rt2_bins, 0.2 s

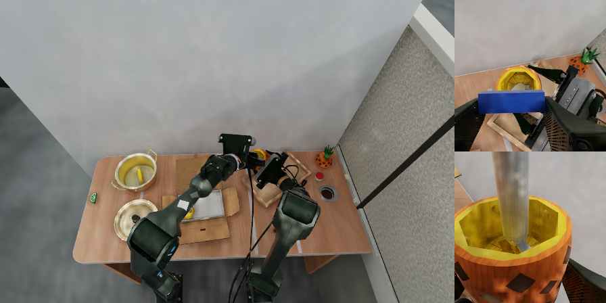R 435 -191 104, 83 45 -34, 56 -62 55, 82. L 378 -123 226, 59 -46 -66, -35 -89 30, 56. Camera -122 -37 1001, 56 -2 -83, -3 -100 0

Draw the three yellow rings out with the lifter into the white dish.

0 128 128 128 128 128 128 102 129 126 124 128 128 128 152
